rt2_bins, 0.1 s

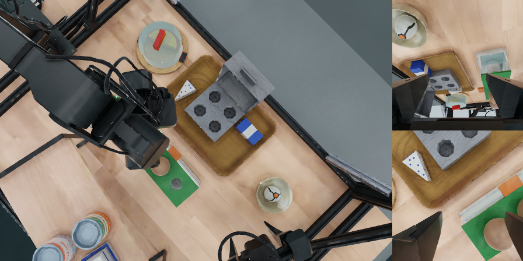R -81 -64 184, -18 17 -97, 61 79 2, 57. L -66 260 164, -16 -47 -87, 95 -31 0, 79. Camera -113 39 732, -4 -5 -100, -73 69 0

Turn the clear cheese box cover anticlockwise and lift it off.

0 115 113 125 127 126 148 95 128 128 128 128 128 128 1
